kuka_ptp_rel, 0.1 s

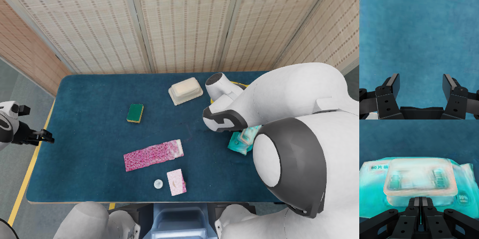R joints -2 17 5 -137 -36 125 111, 396 -323 65, -34 -47 -81, -82 58 0, 1. L joints 66 -13 -29 -146 -9 134 -7, 346 512 208, -1 0 -100, 10 -100 0, 54. Camera 139 -45 864, 38 1 -93, -5 -100 -3

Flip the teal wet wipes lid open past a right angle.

R: PTP_REL {A1 -0.13, A2 -0.93, A3 -0.04, A4 -0.41, A5 0.15, A6 -0.35, A7 -0.49}
R: GRIP(0.0)
